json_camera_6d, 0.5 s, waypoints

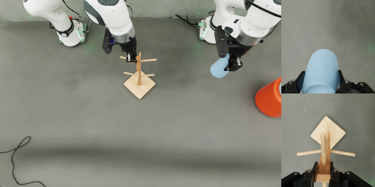R -28 -173 827, 20 35 92, 8 -94 34, 27. L 382 -139 757, 4 34 94, -2 -94 34, 67. Camera 1052, -3 -35 -94
{"right": {"position": [-0.028, -0.173, 0.827], "rotation": [-0.977, -0.008, 0.215, 0.082, -0.937, 0.338], "gripper": 0.027}, "left": {"position": [0.382, -0.139, 0.757], "rotation": [-0.999, 0.031, 0.030, -0.019, -0.939, 0.344], "gripper": 0.067}}

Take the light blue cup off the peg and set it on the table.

{"right": {"position": [-0.032, -0.171, 0.837], "rotation": [-0.981, -0.014, 0.194, 0.079, -0.940, 0.333], "gripper": 0.089}, "left": {"position": [0.385, -0.103, 0.858], "rotation": [-0.995, 0.051, 0.081, -0.020, -0.939, 0.345], "gripper": 0.026}}
